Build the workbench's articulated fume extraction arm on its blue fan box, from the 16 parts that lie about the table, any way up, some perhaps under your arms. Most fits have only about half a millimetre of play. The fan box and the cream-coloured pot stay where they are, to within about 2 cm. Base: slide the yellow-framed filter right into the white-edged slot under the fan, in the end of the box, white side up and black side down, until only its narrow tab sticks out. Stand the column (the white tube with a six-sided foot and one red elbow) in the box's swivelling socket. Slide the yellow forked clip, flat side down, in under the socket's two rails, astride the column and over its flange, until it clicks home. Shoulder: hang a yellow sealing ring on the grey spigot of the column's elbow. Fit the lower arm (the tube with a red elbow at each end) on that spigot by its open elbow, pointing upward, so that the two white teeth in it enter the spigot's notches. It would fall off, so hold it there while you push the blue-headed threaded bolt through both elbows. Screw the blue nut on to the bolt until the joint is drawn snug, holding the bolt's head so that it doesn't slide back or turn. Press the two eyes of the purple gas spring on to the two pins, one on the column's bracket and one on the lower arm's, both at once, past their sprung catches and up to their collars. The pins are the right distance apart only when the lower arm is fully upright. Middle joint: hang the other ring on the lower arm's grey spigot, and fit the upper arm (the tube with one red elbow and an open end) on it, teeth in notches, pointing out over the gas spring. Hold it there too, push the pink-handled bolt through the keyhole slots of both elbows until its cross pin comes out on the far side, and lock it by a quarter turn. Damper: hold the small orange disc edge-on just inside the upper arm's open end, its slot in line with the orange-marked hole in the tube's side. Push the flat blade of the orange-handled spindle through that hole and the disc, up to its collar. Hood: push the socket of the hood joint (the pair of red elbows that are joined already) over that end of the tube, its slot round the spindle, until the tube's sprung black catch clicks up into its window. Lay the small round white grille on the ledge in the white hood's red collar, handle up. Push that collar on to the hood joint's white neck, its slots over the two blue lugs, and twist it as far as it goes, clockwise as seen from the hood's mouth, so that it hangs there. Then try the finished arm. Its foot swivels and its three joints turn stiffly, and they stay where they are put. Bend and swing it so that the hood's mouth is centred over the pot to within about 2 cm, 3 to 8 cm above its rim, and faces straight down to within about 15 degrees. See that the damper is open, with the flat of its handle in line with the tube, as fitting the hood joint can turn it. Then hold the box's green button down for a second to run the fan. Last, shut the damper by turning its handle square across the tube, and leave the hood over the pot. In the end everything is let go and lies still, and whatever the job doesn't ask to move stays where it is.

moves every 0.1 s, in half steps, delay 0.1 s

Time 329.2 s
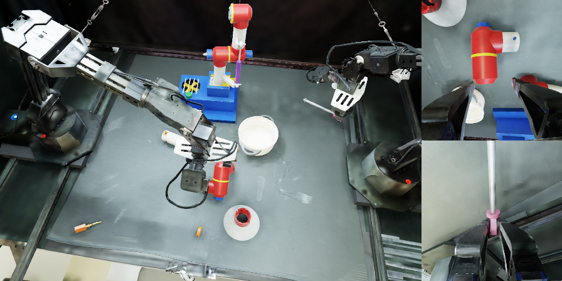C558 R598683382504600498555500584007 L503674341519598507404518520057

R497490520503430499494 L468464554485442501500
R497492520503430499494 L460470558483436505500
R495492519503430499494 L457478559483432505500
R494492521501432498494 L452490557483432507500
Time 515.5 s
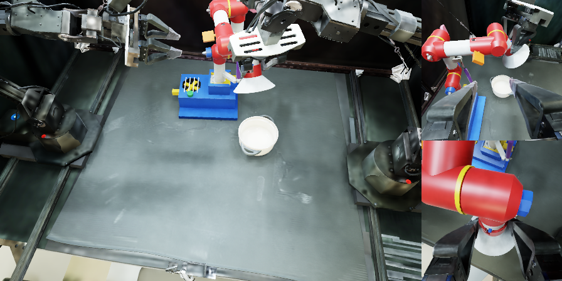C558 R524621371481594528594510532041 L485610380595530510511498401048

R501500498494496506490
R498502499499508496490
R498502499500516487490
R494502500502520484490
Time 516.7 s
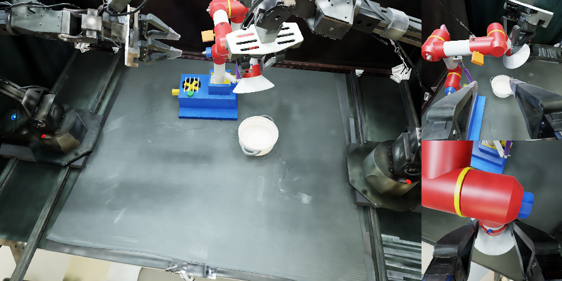C558 R524621371485595527596507528041 L485610380595530510511498401048

R502498501
R502498501
R504498501
R502496501
hold
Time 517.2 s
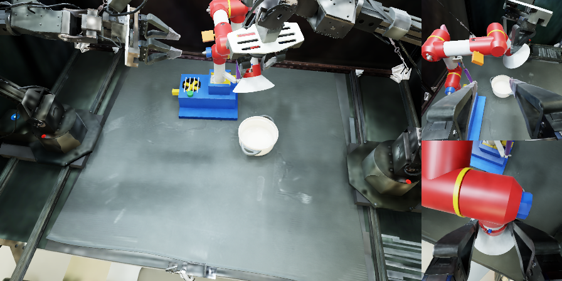C558 R524621371484595526596508528041 L485610380595530510511498401048

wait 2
R502498501498494506490
R501498498496486511490
R500498500497488509490
R498502499498494506490
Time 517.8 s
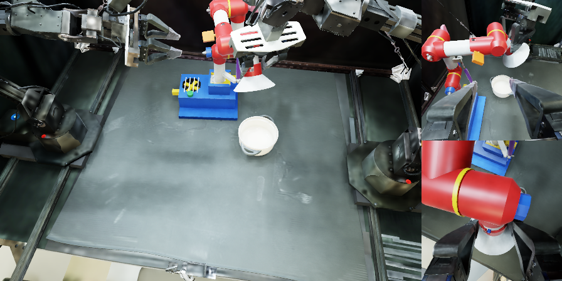C558 R524621371479595524594512532041 L485610380595530510511498401048

R496504499499506496490
R496504501502516488490
R494504500504520482490
R491502501505522481490
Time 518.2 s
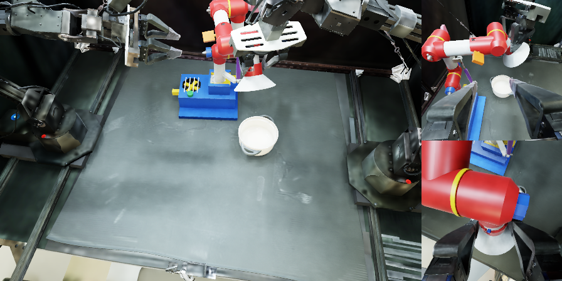C558 R524621371483595524595510528041 L485610380595530510511498401048

R492500499503514486490
R494498500503506492490
R495498502501494504490
R495502502500486513490
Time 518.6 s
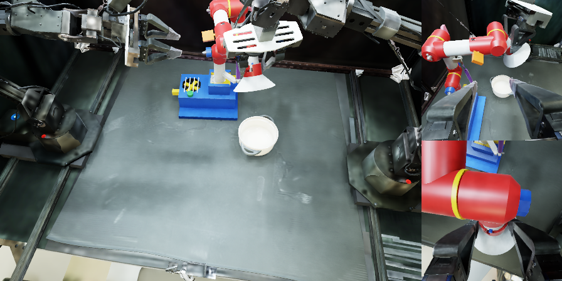C558 R524621370491596526597503522041 L485610380595530510511498401048

R497500503500488511490
R499500502500496506490
hold
hold
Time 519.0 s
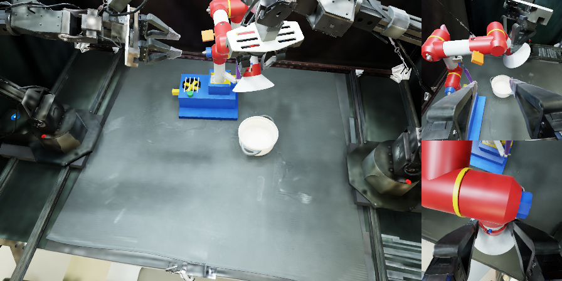C558 R524620371484596525596508527041 L485610380595530510511498401048

hold
hold
R500500500498492506490
R503498497496484511490
R503498499497488509490
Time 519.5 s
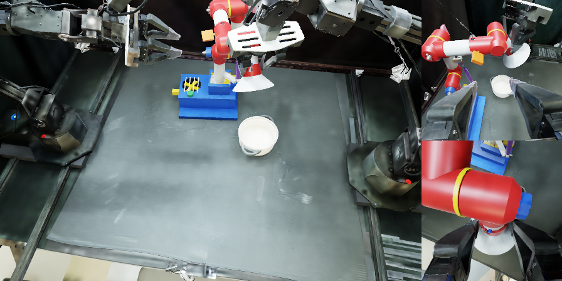C558 R524620371482595524595511530041 L485610380595530510511498401048

R500500500498494506490
R498502499502506494490
R496504501503516486490
R494502500504520482490
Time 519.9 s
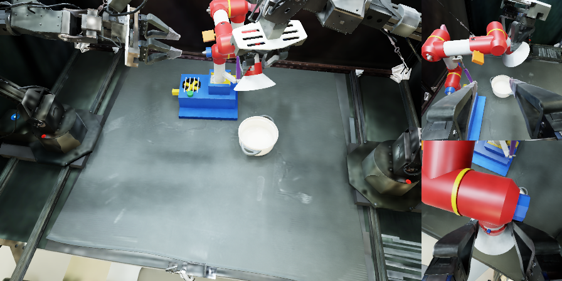C558 R524620371480595523594512531041 L485610380595530510511498401048

R492500499505522481490
R492498499505514487490
R494496498503508492490
R496496501501496504490
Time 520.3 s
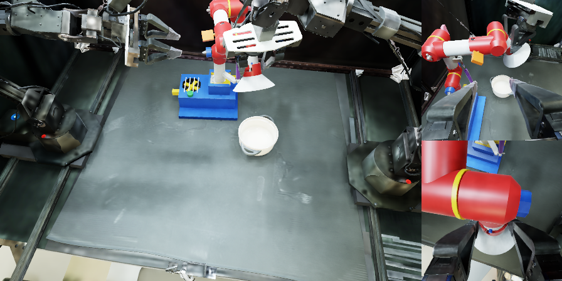C558 R524620370491596526598503522041 L485610380595530510511498401048

R497498501498486512490
R497500501498488510490
R500498500500494506490
hold
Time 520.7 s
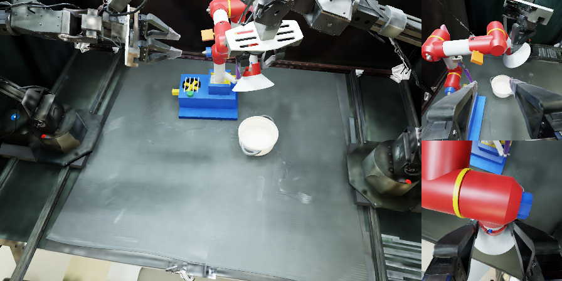C558 R523620371486596525596507527041 L485610380595530510511498401048

hold
hold
hold
R501498498497494508490
R503496499493486512490
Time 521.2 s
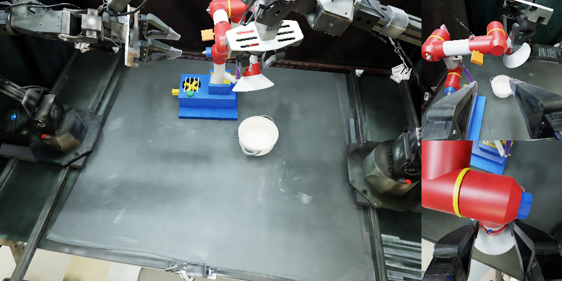C558 R523620371484596525595509528041 L485610380595530510511498401048

R500498500494490511490
R500500500496496505490
R497502501500506494490
R496504501503514486490
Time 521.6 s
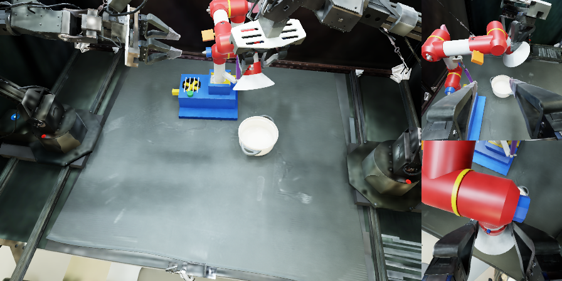C558 R524620371479595522594514532041 L485610380595530510511498401048

R494502500504520482490
R491502501505522481490
R494500500503516486490
R496498501503508492490
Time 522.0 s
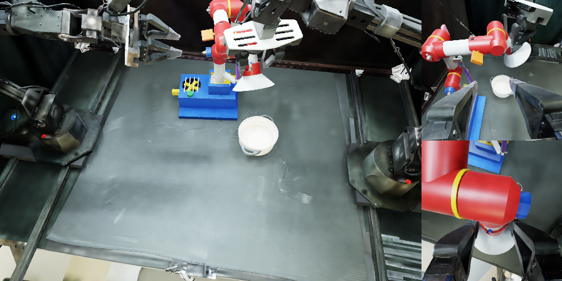C558 R524620370490597524597504523041 L485610380595530510511498401048

R497498503501496504490
R497500503500488513490
R499500504500490511490
R501500504501496504490
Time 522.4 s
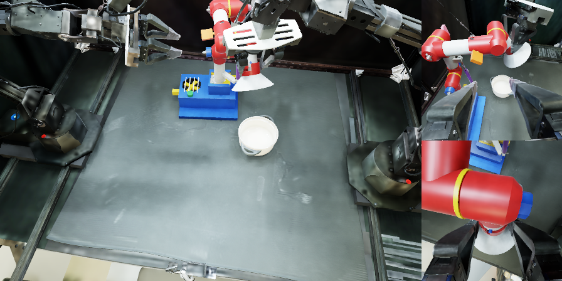C558 R523620370486596524596508526041 L485610380595530510511498401048

hold
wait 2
R500500500498500499490
R500502500
R499504496497498503490
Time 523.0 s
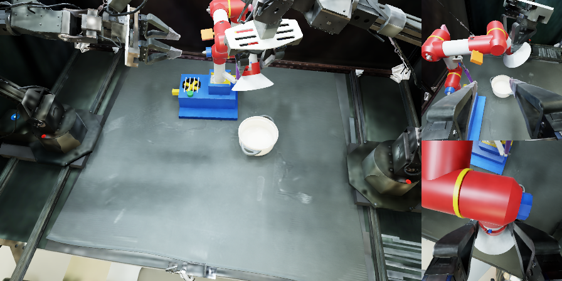C558 R523620370486596524596508527041 L485610380595530510511498401048

R498506495496496505490
R499502497497490509490
R499504496496486511490
R498504495497490508490
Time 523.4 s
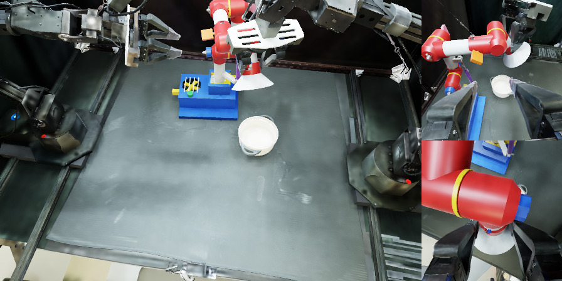C558 R523619371481596522595512530041 L485610380595530510511498401048

R498504495497494503490
R498506495
R496504492
R498506493
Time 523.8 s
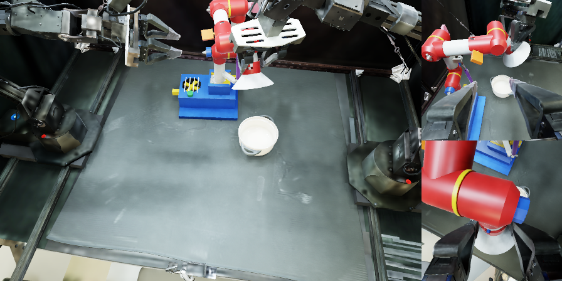C558 R523619371477595521593515533041 L485610380595530510511498401048

R498506493
R498504493
R498504493
R498504495
R498504495
R498502495
R498504495
R499504497
R499502496
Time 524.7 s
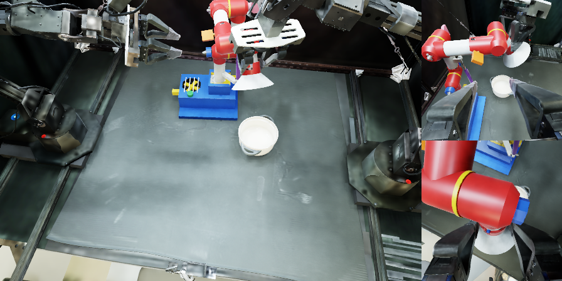C558 R523620371477595520593516533041 L485610380595530510511498401048

R498500495
R499504497
hold
hold
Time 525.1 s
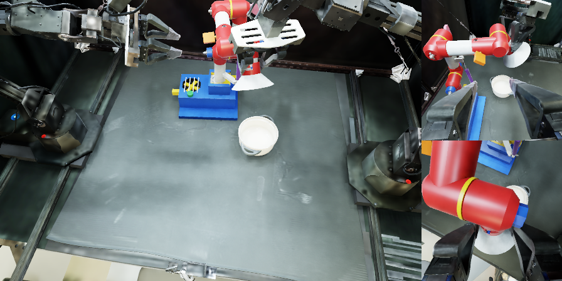C558 R523620371477595520593515533041 L485610380595530510511498401048

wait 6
R500498500504498506490
R499498502509496510490
R499494504507496509490
R499490504504498506490
R499488502504502501490
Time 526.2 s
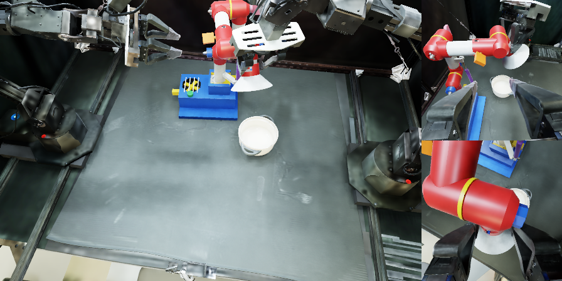C558 R523621371474594522592517535041 L485610380595530510511498401048

R501488503503504499490
R501486503
R497488501
R496490501
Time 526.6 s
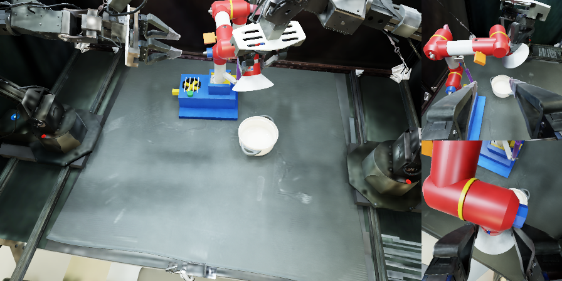C558 R523621371476594523593515534041 L485610380595530510511498401048

R496488501
R497492501
R497496501
hold
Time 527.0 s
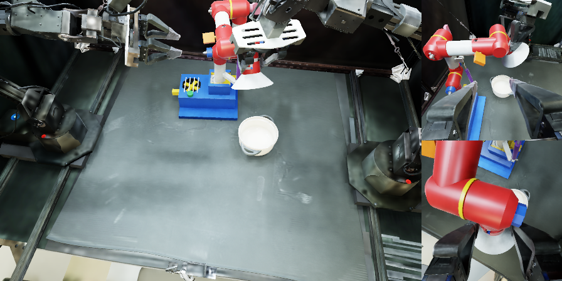C558 R523620372475594524593516534041 L485610380595530510511498401048

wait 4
R499500502501496504490
R497498501499490508490
R501498503498486510490
R505498504498486510490
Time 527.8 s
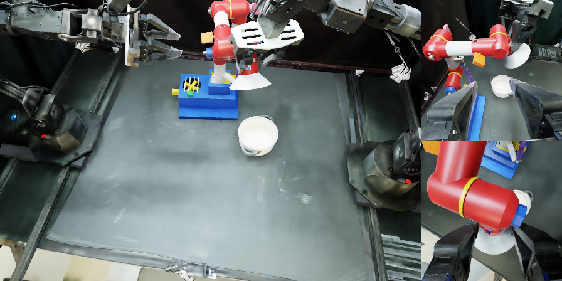C558 R522619371472593522591519537041 L485610380595530510511498401048

R507498505498488512490
R506498502498488512490
R506500502498486512490
R506502502498486512490
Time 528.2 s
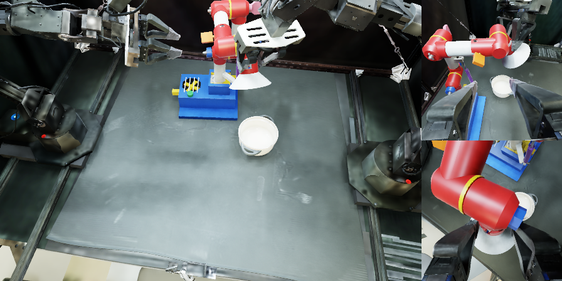C558 R522619371464591519586525545041 L485610380595530510511498401048

R505500504498486512490
R505498504498486512490
R504500501498488512490
R504498501497488514490
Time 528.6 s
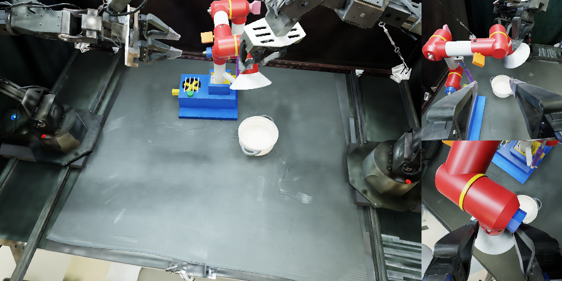C558 R522619371457589514580531552041 L485610380595530510511498401048

R503500503497486514490
R504498501497486514490
R503500503496486511490
R504498501498486512490
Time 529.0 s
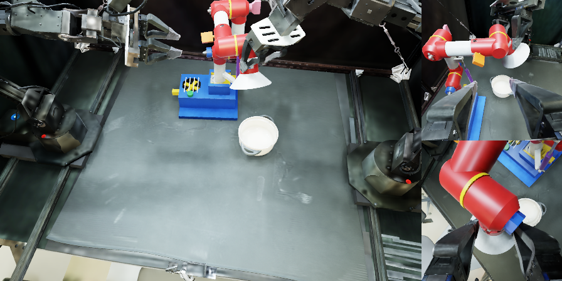C558 R522619371449586509572537559041 L485610380595530510511498401048

R504500501495488513490
R504500501497488514490
R502498501497488514490
R502500501495486513490
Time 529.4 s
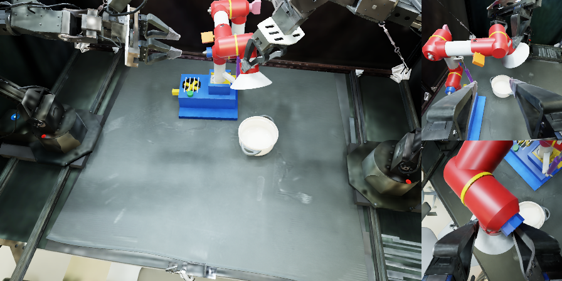C558 R522619371443582503564542564041 L485610380595530510511498401048

R502500501495486513490
R504500501495488513490
R502498501497488514490
R502500501495488513490
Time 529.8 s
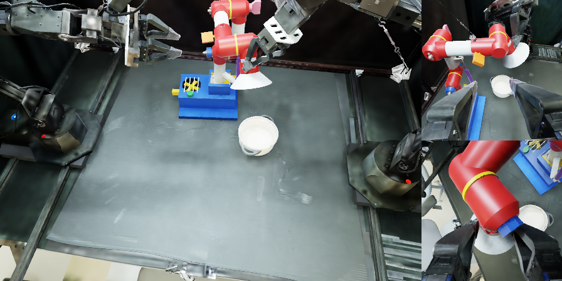C558 R522619371438578497555547569041 L485610380595530510511498401048

R502500501495486513490
R502498501495486513490
R501500498495486513490
R499502496495486513490
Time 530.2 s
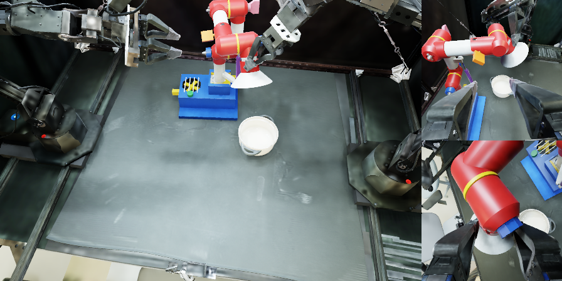C558 R522619372433574491545551573041 L485610380595530510511498401048

R498500495496496505490
R498500495498504499490
R496502492
R496496492
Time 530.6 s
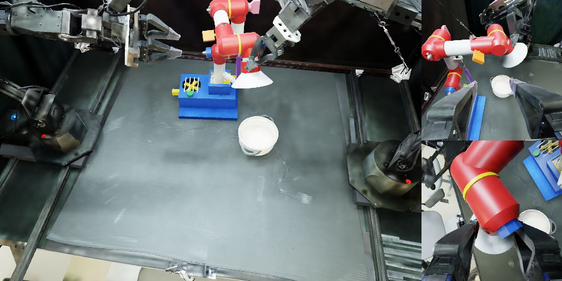C558 R523620372432573489544552573041 L485610380595530510511498401048

R498494495
R498496495
R498496495
R498494495
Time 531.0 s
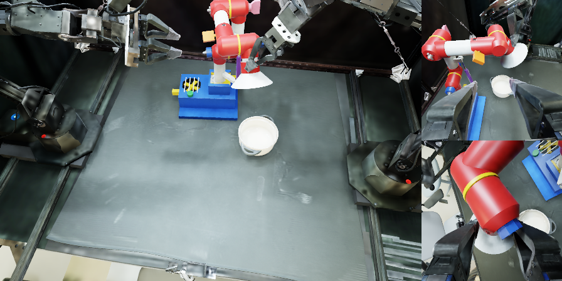C558 R522619372432573490544552573041 L485610380595530510511498401048

R498498495
R499500496
hold
hold
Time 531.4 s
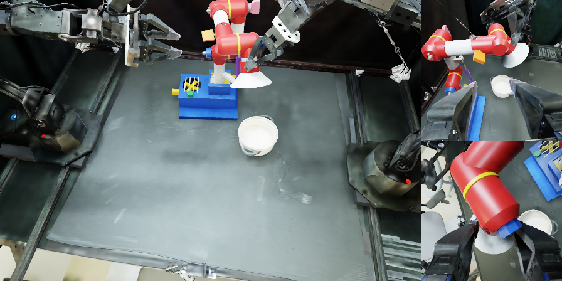C558 R522619372432572489544553573041 L485610380595530510511498401048

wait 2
R500506500503500499490
R501514498504498499490
R502518501508498501490
R502522501511498500490
R502522501509500499490
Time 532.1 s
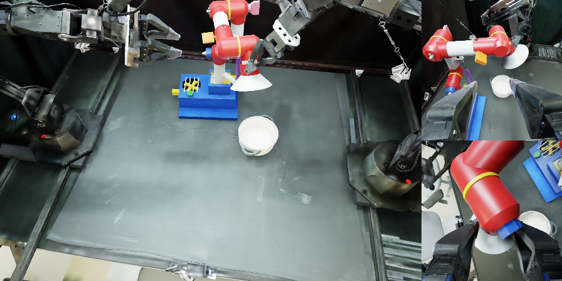C558 R522621371431572491543550575041 L485610380595530510511498401048

R504518501509498499490
R506524500509498499490
R510530497509496499490
R510534495511496498490
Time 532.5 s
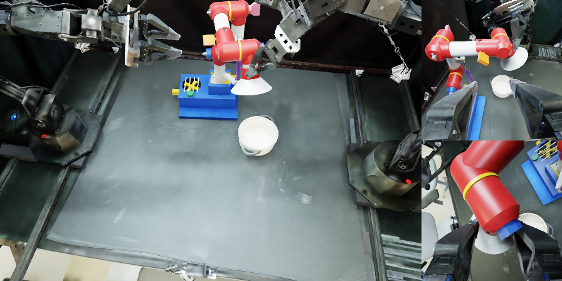C558 R523623371430571494541547578041 L485610380595530510511498401048

R511540493513494498490
R512544490516492497490
R514548486516490497490
R516554480516488497490
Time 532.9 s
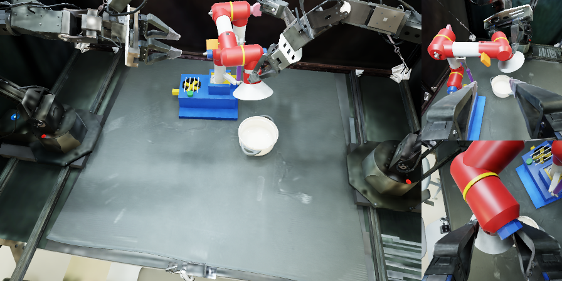C558 R525627372429570500539540583041 L485610380595530510511498401048

R516560478516488497490
R516562478516488497490
R518564481516488497490
R517568483516488497490
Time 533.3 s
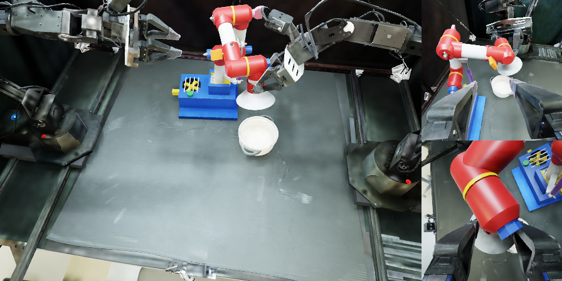C558 R527634371427568506534530589041 L485610380595530510511498401048

R517568487516488497490
R517570489515488495490
R518570492514488497490
R517570493512490496490
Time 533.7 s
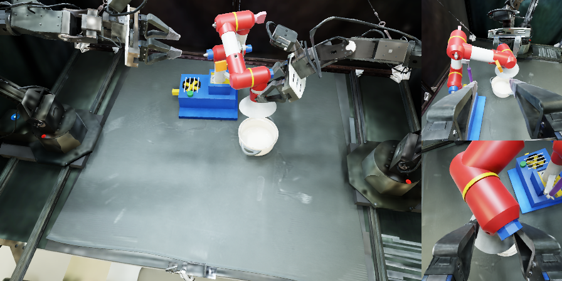C558 R529642371424564511527517595041 L485610380595530510511498401048

R517566493510492495490
R515554495504494495490
R512548496502494494490
R511546498502494494490
